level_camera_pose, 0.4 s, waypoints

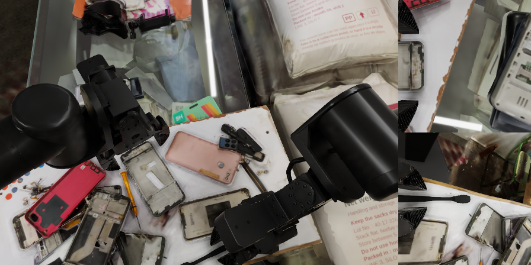R 43 603 60, -48 85 -23, -43 0 90, 25. L -133 614 257, -4 100 6, 84 0 54, 95. Camera 621, 0 89 45, 100 0 0
R511651265452585477457500590025 L467654314496600506584500554095

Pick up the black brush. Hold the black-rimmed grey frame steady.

R510651265451584477457499590023 L467654314496600506584500555094
